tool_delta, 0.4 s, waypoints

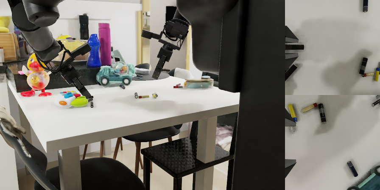R 59 191 1164, -38 92 5, 14 0 99, 58. L -228 250 1060, 52 82 23, 41 0 -91, 19. Camera 272, 0 23 97, 100 0 0

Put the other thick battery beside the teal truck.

R530432531508500481501 L526500440501500500501
